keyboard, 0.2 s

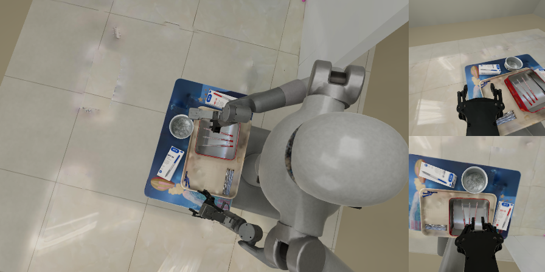R 45 1178 202, -30 95 3, 7 -1 100, 20. L -20 1130 -119, -74 57 35, 42 -1 91, 70. Camera 1348, 1 99 13, 100 -1 0

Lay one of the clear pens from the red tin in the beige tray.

R> d9 f22 s19 k1 l4
